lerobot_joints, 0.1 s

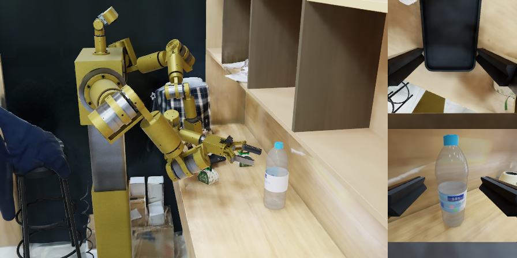R joints -56 89 27 -97 -60 119 71, 536 -302 196, 84 -52 -14, -53 -85 -3, 90. L joints -19 108 41 -77 -115 60 -125, 357 50 25, 15 8 -98, 47 -88 0, 86. Camera 81 -1767 868, 13 93 -34, 99 -14 0
{"right_j1.pos": -55.6, "right_j2.pos": 89.1, "right_j3.pos": 27.2, "right_j4.pos": -97.2, "right_j5.pos": -59.9, "right_j6.pos": 118.6, "right_j7.pos": 71.3, "right_grip.pos": 98, "left_j1.pos": -19.0, "left_j2.pos": 108.3, "left_j3.pos": 40.7, "left_j4.pos": -77.2, "left_j5.pos": -114.8, "left_j6.pos": 59.6, "left_j7.pos": -125.3, "left_grip.pos": 95}

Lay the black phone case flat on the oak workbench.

{"right_j1.pos": -55.6, "right_j2.pos": 89.1, "right_j3.pos": 27.2, "right_j4.pos": -97.2, "right_j5.pos": -59.9, "right_j6.pos": 118.6, "right_j7.pos": 71.3, "right_grip.pos": 100, "left_j1.pos": -17.5, "left_j2.pos": 108.6, "left_j3.pos": 42.2, "left_j4.pos": -77.2, "left_j5.pos": -113.6, "left_j6.pos": 57.8, "left_j7.pos": -126.1, "left_grip.pos": 87}
